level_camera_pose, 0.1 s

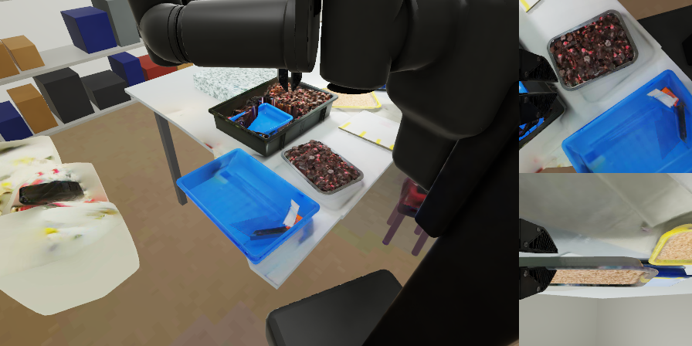R 694 578 1095, 3 30 95, 1 -96 30, 16. L 80 344 727, 6 100 1, -99 6 -11, 14. Camera 657, 0 67 74, 100 0 0
R674645524503530595501404530016 L520586432506600501401506489014

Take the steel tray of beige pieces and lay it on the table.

R674648524503534594501406534000 L521588433505600503401506487000
